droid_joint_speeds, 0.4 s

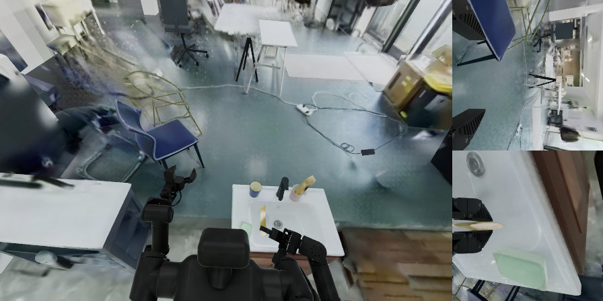R joints 32 -36 -25 -131 65 -57 50, 323 -234 10, 52 35 -78, 17 85 50, 15. L joints -13 11 8 -134 12 67 -9, 591 235 218, 95 -15 -27, -15 -99 1, 108. Camera -101 -2 1152, 67 0 -75, 4 -100 3

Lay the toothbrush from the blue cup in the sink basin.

[-0.10, 0.02, 0.24, 0.20, 0.65, -0.07, -0.48, 1.00, 0.00, 0.00, 0.00, 0.00, 0.00, 0.00, 0.00, 0.00]
